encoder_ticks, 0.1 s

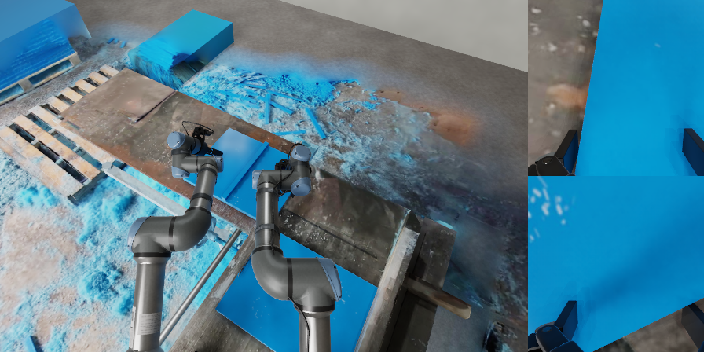R joints -58 -154 -36 -85 101 -25, 760 244 19, -17 11 -98, 81 -55 -20, 87. L joints 123 -19 36 -135 -114 15, 808 680 20, 58 -11 -81, 12 -97 22, 86. Camera 111 -58 1216, 49 31 -82, 53 -85 0
1386,300,1634,1084,3199,1759,87,3443,1833,2460,511,753,2222,86

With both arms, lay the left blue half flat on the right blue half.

1390,310,1645,1071,3205,1758,87,3439,1818,2456,525,746,2222,86
